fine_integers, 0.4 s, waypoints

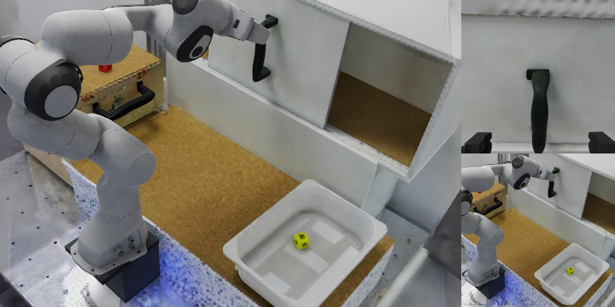R 446 -36 531, 84 2 -55, 2 -100 0, 77. Camera -561 -827 1181, 59 48 -65, 67 -74 6
44576,-3564,53090,-27567,-297,-14920,7717

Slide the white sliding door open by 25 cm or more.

44530,-3685,52954,-27580,-205,-14982,7697
